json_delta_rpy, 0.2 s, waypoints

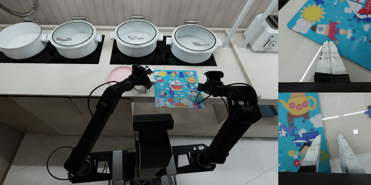R 399 -400 40, 61 -17 -77, -28 -96 -1, 32. L 489 -102 14, 36 -79 -50, -91 -41 -1, 0. Camera -113 44 809, 54 -4 -84, -6 -100 0

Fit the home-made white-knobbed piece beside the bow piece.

{"right": {"position": {"x": 34.9, "y": -69.7, "z": 11.0}, "rotation": {"roll": -1.0, "pitch": -2.7, "yaw": -4.4}}}
